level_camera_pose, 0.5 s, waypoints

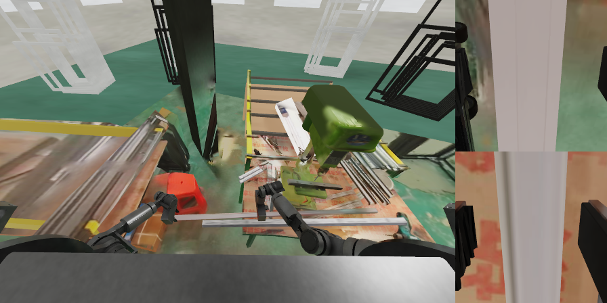R 223 1044 405, 11 99 0, -1 0 -100, 43. L -349 1110 406, 10 100 0, -1 1 100, 55. Base. Camera 1094, 1 73 68, 100 -1 0
R556761351511599500499500400043 L413778351510600500499501600055 B500500500

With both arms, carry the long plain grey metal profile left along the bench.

R555742351511599500500500400060 L413758351511599500499500600060
